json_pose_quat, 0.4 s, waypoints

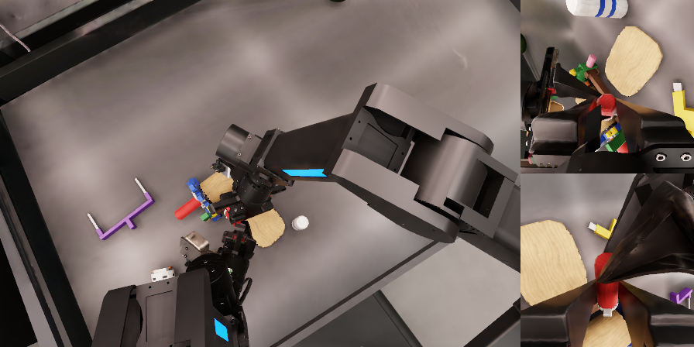R 361 40 76, -17 56 -81, 23 82 53, 23. L 335 45 86, 47 -53 -71, -41 58 -71, 22. Camera 298 22 767, 16 -11 -98, -58 -81 -1
{"right": {"position": [0.361, 0.040, 0.076], "rotation": [0.114, -0.085, -0.947, -0.288], "gripper": 0.023}, "left": {"position": [0.335, 0.045, 0.086], "rotation": [0.151, -0.296, 0.875, -0.352], "gripper": 0.022}}

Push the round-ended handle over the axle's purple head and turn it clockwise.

{"right": {"gripper": 0.000}, "left": {"rotation": [0.150, -0.297, 0.875, -0.351], "gripper": 0.054}}
